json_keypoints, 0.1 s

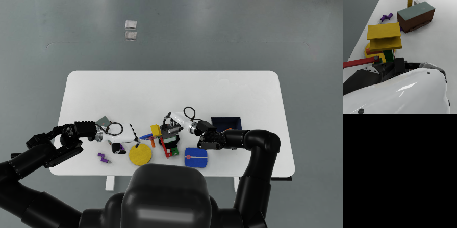R 418 7 139, -13 82 -55, 99 13 -4, 15, tips -20 119 200, -20 161 220, -32 110 174, -53 115 167, -72 125 156. L 280 134 263, -45 -22 -86, 46 -89 -2, 39, tips 30 110 190, 32 184 200, 39 126 149, 60 131 142, 82 135 135. Camera 15 -40 1221, 40 1 -92, -2 -100 -2
{"right": {"points": [433.3, -91.6, 205.8, 400.7, 4.9, 140.0, 435.5, 9.3, 138.6], "thumb": [-19.5, 118.9, 199.6], "index": [-20.3, 161.5, 219.7], "middle": [-31.6, 109.7, 174.1], "ring": [-52.9, 115.2, 167.2], "little": [-72.0, 125.0, 156.4]}, "left": {"points": [334.5, 160.6, 366.4, 293.6, 107.9, 262.3, 266.3, 160.7, 263.3], "thumb": [29.9, 110.1, 189.9], "index": [32.2, 184.4, 200.0], "middle": [38.7, 126.3, 148.5], "ring": [60.3, 130.7, 141.8], "little": [81.5, 134.5, 135.4]}}

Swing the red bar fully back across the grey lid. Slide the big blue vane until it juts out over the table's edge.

{"right": {"points": [433.3, -91.4, 205.4, 386.4, 2.8, 139.6, 449.9, 10.8, 136.9], "thumb": [-19.2, 118.0, 200.1], "index": [-20.0, 164.2, 219.9], "middle": [-31.6, 109.7, 174.0], "ring": [-52.9, 115.2, 167.1]}, "left": {"points": [332.9, 154.9, 363.8, 293.9, 101.6, 258.7, 265.5, 158.5, 259.6], "thumb": [30.0, 110.7, 189.9], "index": [32.3, 183.5, 200.1]}}
